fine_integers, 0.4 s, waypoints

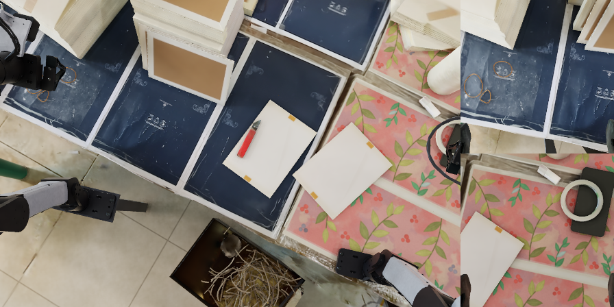R 279 -466 311, 46 0 -89, -3 -100 -1, 98. L 268 462 312, 46 0 -89, 0 -100 0, 98. Camera 50 -6 1062, 16 4 -99, 22 -97 0
27911,-46567,31102,-30499,436,-7434,9820,26844,46203,31194,-30507,78,-7394,9820

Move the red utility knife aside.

27911,-46567,31102,-30499,436,-7434,9820,26538,43056,29194,-30507,78,-7394,8686
